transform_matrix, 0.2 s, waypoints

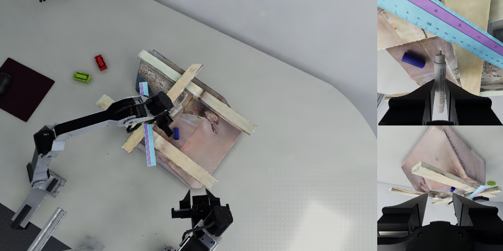R 227 -240 258, 60 42 -68, -57 82 1, 47. L 407 -25 211, 44 -24 -87, 40 91 -5, 15. Camera 119 -276 1290, 26 16 -95, 50 -86 -1
right matrix: -0.563 -0.568 0.600 0.227 -0.381 0.823 0.421 -0.240 -0.733 0.008 -0.680 0.258; gripper: 0.047
left matrix: -0.804 0.404 0.437 0.407 0.328 0.913 -0.242 -0.025 -0.497 -0.051 -0.867 0.211; gripper: 0.015

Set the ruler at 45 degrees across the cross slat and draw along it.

right matrix: -0.544 -0.568 0.618 0.229 -0.378 0.823 0.423 -0.241 -0.749 -0.004 -0.662 0.265; gripper: 0.048
left matrix: -0.829 0.363 0.425 0.417 0.319 0.932 -0.172 -0.036 -0.459 -0.007 -0.889 0.210; gripper: 0.000
